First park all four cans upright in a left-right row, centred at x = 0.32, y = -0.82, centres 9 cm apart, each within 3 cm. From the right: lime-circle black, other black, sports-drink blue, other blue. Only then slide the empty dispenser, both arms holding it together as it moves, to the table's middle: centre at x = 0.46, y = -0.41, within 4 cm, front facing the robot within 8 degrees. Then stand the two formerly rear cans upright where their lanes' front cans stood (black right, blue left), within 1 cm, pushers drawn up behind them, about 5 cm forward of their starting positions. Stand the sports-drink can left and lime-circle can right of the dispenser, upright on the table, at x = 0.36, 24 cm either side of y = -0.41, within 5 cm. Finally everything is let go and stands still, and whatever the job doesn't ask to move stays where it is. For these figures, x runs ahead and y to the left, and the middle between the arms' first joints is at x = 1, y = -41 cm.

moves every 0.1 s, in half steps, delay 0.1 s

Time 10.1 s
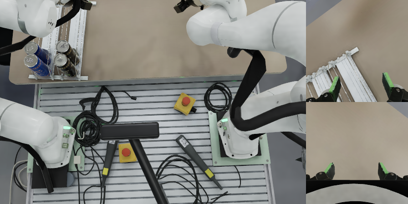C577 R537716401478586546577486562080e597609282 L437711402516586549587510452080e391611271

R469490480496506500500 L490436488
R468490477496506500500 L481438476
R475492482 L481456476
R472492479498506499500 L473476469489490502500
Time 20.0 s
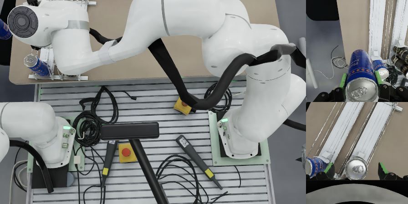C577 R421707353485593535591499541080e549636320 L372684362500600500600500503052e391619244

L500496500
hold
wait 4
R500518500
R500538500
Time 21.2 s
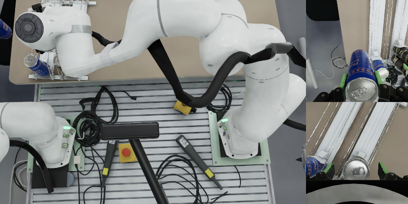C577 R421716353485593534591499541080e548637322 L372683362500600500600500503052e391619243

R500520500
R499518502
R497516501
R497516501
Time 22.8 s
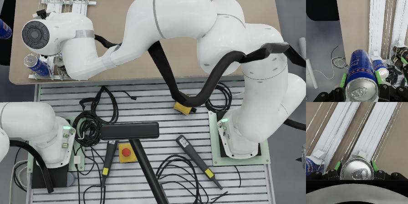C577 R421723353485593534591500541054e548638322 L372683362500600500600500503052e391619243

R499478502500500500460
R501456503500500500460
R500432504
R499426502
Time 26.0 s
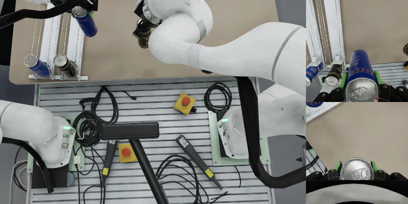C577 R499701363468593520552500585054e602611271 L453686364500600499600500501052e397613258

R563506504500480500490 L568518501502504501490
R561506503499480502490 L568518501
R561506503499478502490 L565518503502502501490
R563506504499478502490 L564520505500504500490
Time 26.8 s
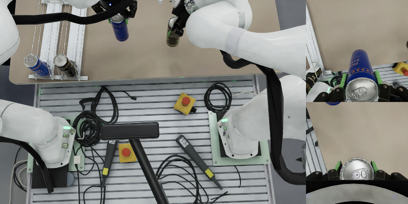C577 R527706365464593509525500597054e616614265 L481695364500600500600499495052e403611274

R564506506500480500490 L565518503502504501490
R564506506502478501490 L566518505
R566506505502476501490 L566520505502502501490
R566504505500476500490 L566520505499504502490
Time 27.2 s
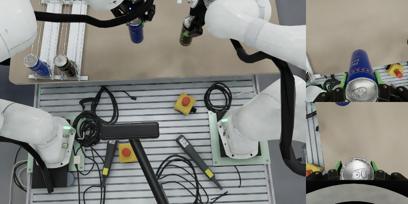C577 R540708367463593504509500600054e622616264 L495699364501600500600499492052e407612284

R566504505500474500490 L567520503
R564504505500474500490 L567518503502504501490
R564506505500484500490 L565518503
R566506505501494498490 L565518503502502501490
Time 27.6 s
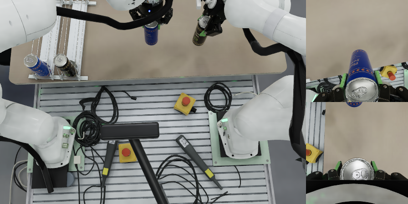C577 R554709367462592497494500600054e626618262 L509703364501600499599499489052e412614296

R568506501 L567520503502504501490
R566506499 L569520504
R566506499 L568518501502504501490
R566508501 L568518501
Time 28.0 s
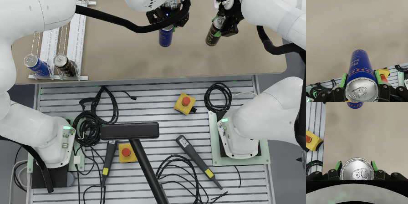C577 R568711368462593498493500600054e627620257 L523707364501600500599499486052e419619306

R566508499 L567520503501504503490
R566506499 L567520503
R567506497 L568520501502504501490
R567506497 L567518503
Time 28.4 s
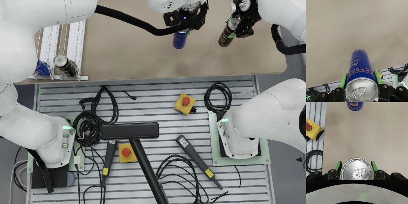C577 R582713367462593498493500600054e627622253 L537712364501600499598499483052e428627315

R568508495 L567518503501504503490
R570506496 L570518502
R567506497 L570520502502504501490
R565504498 L565518503
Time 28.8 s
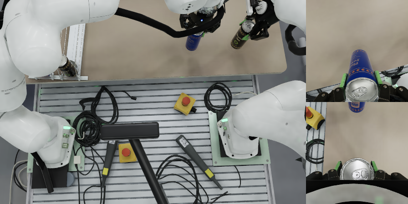C577 R595716366462593498493499600054e626623251 L551716364500600499598499480052e438636320

R540502500 L537510503
R536506501 L527510501501502503490
R534512500 L523512502
R534510500 L523514500
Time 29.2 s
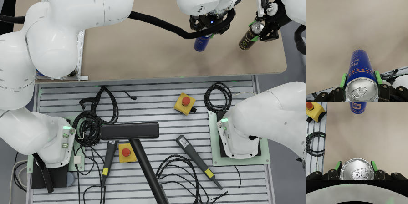C577 R603718365462593498493500600054e626623250 L558718364500600499598500478052e444643322

R520512503 L517520500
R511516504 L510516502
R511520504 L513518500
R508510503 L513514499
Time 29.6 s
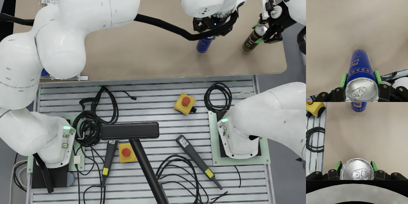C577 R606721365462593498493500600054e626622251 L561722364500600499598500478052e447646322

R506506502 L508510501
R503510503 L504508501
R503514503 L504514501
R503514503 L507518498
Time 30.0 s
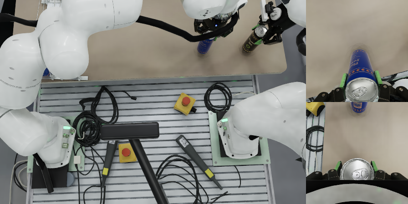C577 R607723365462593498493500600054e626622252 L561724364500600499598500478052e448648323

R503512503 L504518500
R503508503 L504510500
R503502503
R503498503
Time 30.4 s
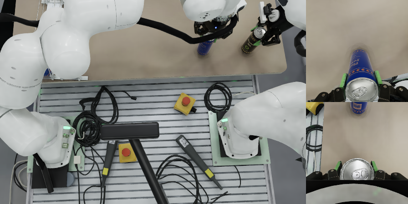C577 R607725365462593498493499600054e626621253 L562727364500600499598500478052e449648323

R503498503
R503498503
R503498503
hold
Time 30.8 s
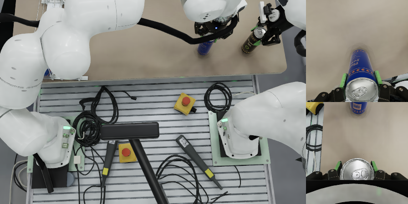C577 R607725366463593498493499600054e626621253 L562727364500600500598500478052e449648323

hold
hold
hold
R502500501498500499527 L500500500500500500528
R500500500500500500527 L500498500500500500528
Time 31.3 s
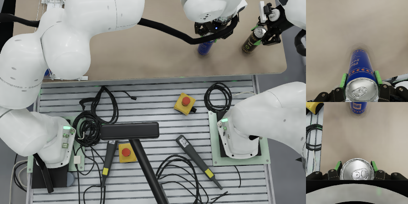C577 R607725366463593498493500600054e626621254 L562727364500600500598500478052e449648323

R500500500500500500527 L500498500500500500528
R499500497499500502520 L498500499500502500522
R499478497499500502512 L496484499500502500513
R500454500 L498462499500500500505
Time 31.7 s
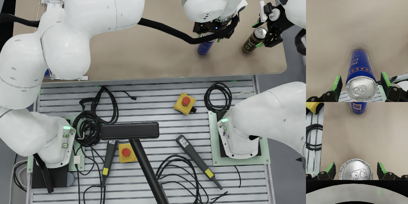C577 R607724366463593497493500600080e626622253 L562726364500600500597500478080e449648322

R492422497 L492430499
R485410494 L489418496
R460436492 L473440492501508498500
R442470489499502502500 L460468492501514496500
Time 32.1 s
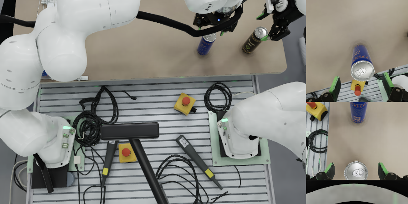C577 R604707365462593497493500600080e626624248 L560711364500600501597500476080e445642320

R427500490 L444496490503518492500
R429500491502504501500 L438500490503520491500
R429498489 L433502486503520491500
R429500489501504503500 L435500485503520492500
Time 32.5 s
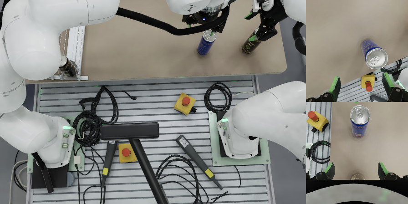C577 R589707363462592498494500600080e627626246 L548710362505600504593496463080e433630316

R429500491 L438500488505520491500
R429502491 L438500488505520491500
R427500490499502502500 L435500485503520491500
R429500491 L436500487503520492500
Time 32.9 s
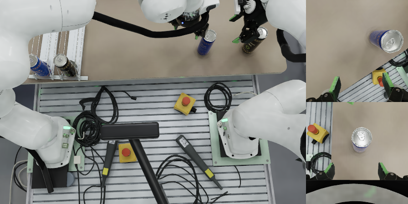C577 R574707361460592498496500600080e628627246 L535709360511599506586493449080e421620306

R431500491501504503500 L438500488503518492500
R429500491 L439500486505518493500
R429502489 L436498487505520491500
R429502489499502502500 L436500487505520491500
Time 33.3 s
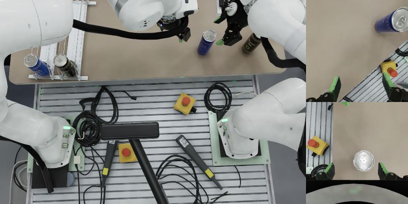C577 R560706359459591500497499600080e630626248 L522709359517598508578492437080e412614293

R430502493 L436500487503520491500
R428502493499504502500 L438500490503520491500
R429500491 L438498490503518491500
R429500491501502503500 L438500488505518493500
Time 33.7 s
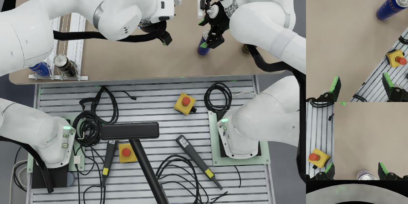C577 R546707357458591500499500600080e630623253 L509708357524597508567489427080e406611278

R430500493 L439500486505520493500
R428502493499504502500 L440500489503520491500
R428502493 L438500488503520491500
R429502491499502502500 L438500488505520491500
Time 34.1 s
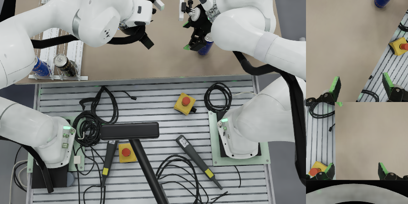C577 R531707355457590501501500600080e627619260 L496708355530595507555489417080e399612267

R431500491501502503500 L439498486505518491500
R429500491501502503500 L439498486503518491500
R429502491499504502500 L438500488503520492500
R428502493 L438498488505520493500
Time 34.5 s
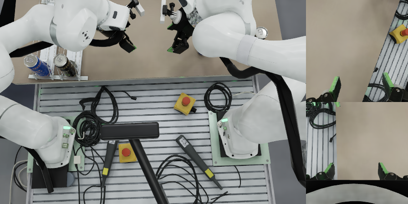C577 R517706352456590502503499600080e622615266 L483708353536593506543490410080e391614258

R429500495499502502500 L438498488505520491500
R428500493 L437498485503520491500
R429502491501502503500 L439500486503520492500
R429502491501504503500 L440498489505520493500
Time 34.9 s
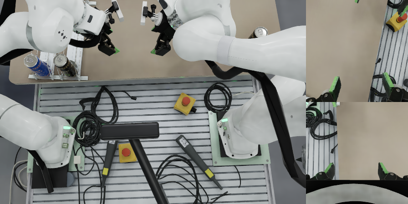C577 R502706350455589502504499600080e614612273 L470707351541591504529491405080e383617251

R429502491 L438498488505520493500
R429502491499502502500 L436498487505520491500
R428502493 L436498487505520493500
R428502493499504502500 L438498488505518493500
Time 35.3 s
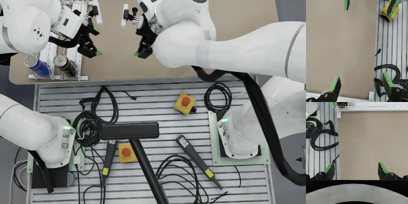C577 R488706348453588503505499600080e605610279 L457707348546589501514494401080e376621244

R428502493 L436498489505518493500
R429502491 L436500489505520493500
R431502491499502502500 L435500487505522493500
R430500493 L436498489505522491500
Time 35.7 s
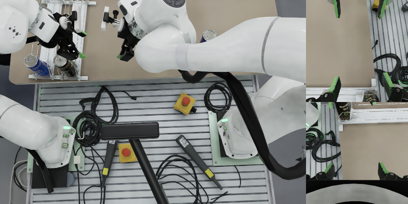C577 R473706346452588503507500600080e596609285 L445706346551586497499497400080e370626239

R430502493501502503500 L438498490505522491500
R428502493 L438500488505520493500
R430504493500504500500 L438500490501510496500e508512477
R430502493 L436500489e515514471
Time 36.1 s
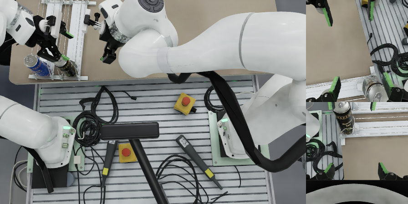C577 R459706344451587504509500600080e587610291 L432706344555583493487500401080e369629235

R428500493502502501500 L434502488
R428502493501502503500 L436502487
R430504493 L438502488
R430504493499504502500 L436500487
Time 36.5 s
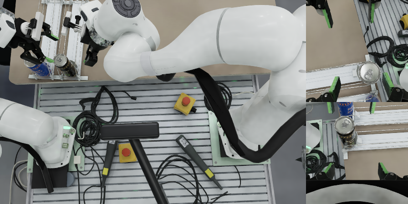C577 R444706342450587505510500599080e577613297 L419707342555584493487500401080e371632230

R428500493 L436500487
R431502491 L439502486
R456502497 L463502491
R466502500500502500500 L469500493
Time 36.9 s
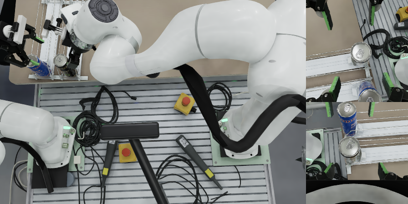C577 R431707340450586506512500599080e569616302 L407707340555583493487500401080e373634227

R467500496 L468500495
R460502494 L462500492
R468506499 L472502494
R478502502500502500500 L480502497
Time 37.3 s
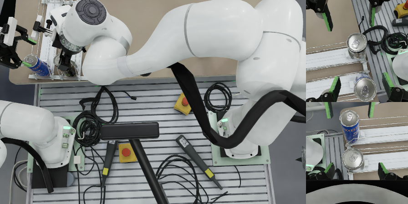C577 R425706339449586506512500599080e565619304 L401707339555584493487500401080e374634226

R482500498 L482502498
R482502498 L482500496
R485504501 L486500497
R485504501 L486500497
